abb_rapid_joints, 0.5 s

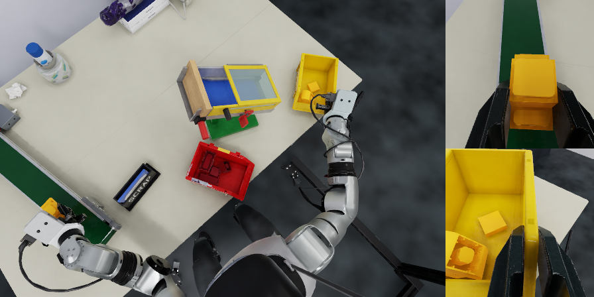R joints 1 -50 -34 24 49 24 -10, 234 -523 64, 63 -70 -34, -74 -68 2, 10. L joints -52 15 26 -8 28 77 -27, 403 277 139, 87 21 -45, 24 -97 0, 29. Camera 136 -33 823, 21 -16 -96, -60 -80 0
T_ROB_R: MoveAbsJ [1.0,-49.9,-34.4,24.0,48.6,23.6,-9.8], vmax, fine, tool0;
T_ROB_R: g_MoveTo 9.7;
T_ROB_L: MoveAbsJ [-52.2,14.5,25.9,-7.9,27.9,76.6,-27.4], vmax, fine, tool0;
T_ROB_L: g_MoveTo 29.2;

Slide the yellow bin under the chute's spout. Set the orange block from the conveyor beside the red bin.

T_ROB_R: MoveAbsJ [6.3,-53.3,-32.0,28.4,47.8,15.7,17.4], vmax, fine, tool0;
T_ROB_R: g_MoveTo 0.0;
T_ROB_L: MoveAbsJ [-33.6,29.0,27.3,-27.3,15.6,75.3,-55.4], vmax, fine, tool0;
T_ROB_L: g_MoveTo 0.0;
